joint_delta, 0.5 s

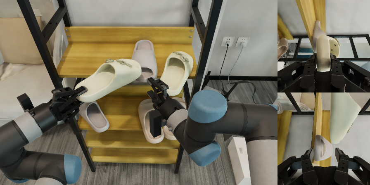R joints -184 -80 63 22 58 -273, 659 -28 892, 88 48 -7, 6 5 100, 51. L joints -184 -89 98 -186 -128 -88, 593 191 921, 74 -67 -5, 3 -3 100, 28. Camera 151 -9 1401, 69 3 -72, 4 -100 -1

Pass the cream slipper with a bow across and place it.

R365560428476073518505 L521494488541389523472
